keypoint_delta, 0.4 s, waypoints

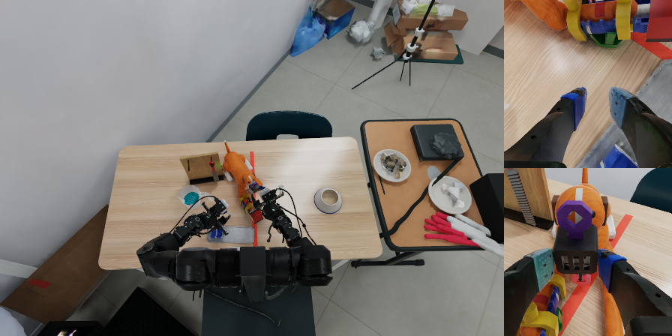R 0 1158 490, -50 24 83, 86 0 52, 35. L -121 1204 398, 55 70 45, 62 1 -78, 19. Camera 1276, -1 89 46, 100 1 0

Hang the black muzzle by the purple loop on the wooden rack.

R500500500530500518470500482 L500500500503500496498500503
